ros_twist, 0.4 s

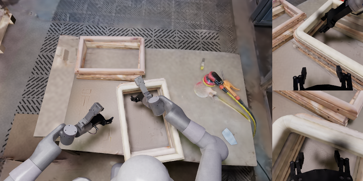R 552 43 176, 55 39 -74, 58 -82 0, 71. L 392 210 251, 61 -52 -60, -65 -76 0, 70. Camera 64 34 1314, 41 2 -91, 5 -100 0

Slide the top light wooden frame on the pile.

right_twist: {linear: {x: 0.054, y: 0.007, z: 0.000}, angular: {x: 0.00, y: 0.00, z: 0.00}}
right_gripper: {position: 0.071}
left_twist: {linear: {x: 0.000, y: 0.000, z: 0.000}, angular: {x: 0.00, y: 0.00, z: 0.00}}
left_gripper: {position: 0.071}
